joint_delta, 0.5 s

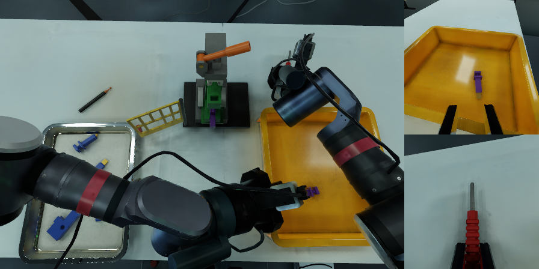R joints -42 -22 21 -68 9 46 -35, 500 -238 30, 65 -17 -74, -25 -97 0, 16. L joints -61 30 -98 -109 -28 36 18, 156 -156 116, 22 -84 -50, -97 -26 0, 31. Camera 139 14 612, 29 0 -96, 1 -100 1

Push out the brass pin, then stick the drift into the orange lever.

R527453504403440532447484 L500500500500500500500501
